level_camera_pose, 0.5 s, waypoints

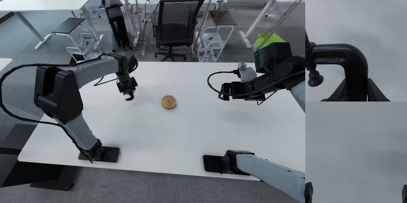R 331 412 261, 1 94 33, 100 1 -4, 98. L -156 540 383, 1 100 6, 91 -3 42, 21. Camera 620, -4 86 50, 100 4 0
R583603315501594533600501496098 L461635346501600506591497542021

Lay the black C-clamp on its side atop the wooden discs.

L513631338504600504588495548007
